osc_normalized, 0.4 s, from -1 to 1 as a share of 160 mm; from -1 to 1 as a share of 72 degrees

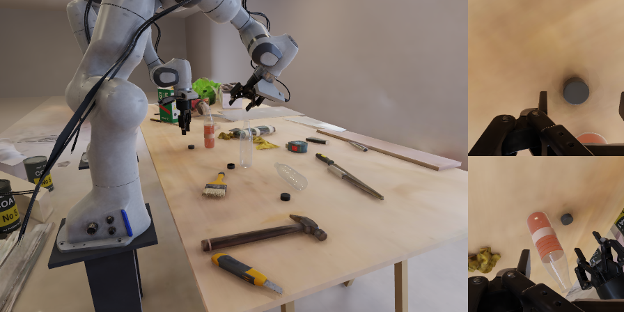R 498 87 240, -38 53 -76, -92 -15 36, 88. L 320 336 88, 1 0 -100, 48 88 1, 65. Camera 33 -1018 450, 35 87 -34, 93 -37 0

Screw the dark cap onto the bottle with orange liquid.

[0.002, 0.480, -0.302, 0.297, -0.030, 0.217, -1.00, 0.008, -0.004, -0.024, 0.002, 0.000, 0.000, -0.49]
